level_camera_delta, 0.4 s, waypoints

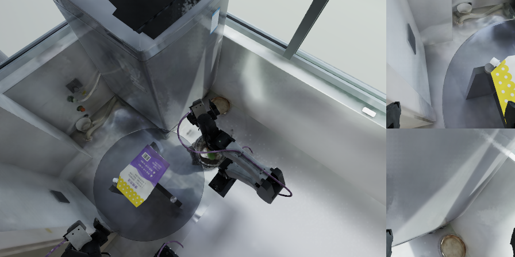R 38 839 475, -16 28 95, 88 -39 26, 90. L -398 842 -49, -53 60 60, 76 2 64, 76. Camera 1116, 0 92 39, 100 0 0

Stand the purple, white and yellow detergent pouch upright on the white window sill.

R394531415521453466500 L512554607488545504467
